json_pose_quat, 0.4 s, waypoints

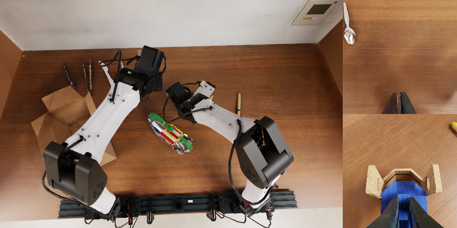R 403 -114 86, 55 -46 -70, -63 -78 1, 11. L 442 101 189, 55 2 -83, 2 -100 -1, 4. Camera 67 31 793, 36 -2 -93, -3 -100 0
{"right": {"position": [0.403, -0.114, 0.086], "rotation": [0.135, 0.868, -0.307, 0.365], "gripper": 0.011}, "left": {"position": [0.442, 0.101, 0.189], "rotation": [0.008, -0.957, -0.006, -0.289], "gripper": 0.004}}

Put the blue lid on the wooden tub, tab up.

{"right": {"position": [0.412, -0.122, 0.086], "rotation": [0.134, 0.869, -0.305, 0.366], "gripper": 0.004}}
